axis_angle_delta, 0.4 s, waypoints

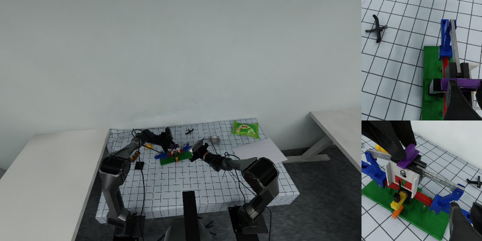R 353 -64 188, 71 49 -50, 63 -77 13, 15. L 391 59 180, 17 -63 -76, -98 -21 -4, 23. Camera -113 7 984, 66 -1 -75, -5 -100 -3

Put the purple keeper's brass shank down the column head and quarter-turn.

right position: 0.0 0.0 0.0; gripper: 1.5
left position: -0.1 0.0 -0.5; rotation: 0.33 0.94 -0.03 0.8; gripper: 0.0
